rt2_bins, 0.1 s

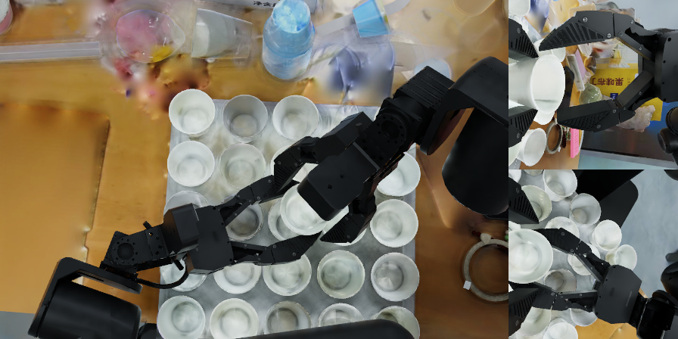R 260 -62 155, -26 39 -88, 83 56 0, 80. L 262 -67 117, 16 -96 -24, -99 -17 0, 57. Camera 155 19 1060, 18 -3 -98, -15 -99 0

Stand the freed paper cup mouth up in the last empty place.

0 128 128 128 128 128 128 81 128 128 128 128 128 128 135
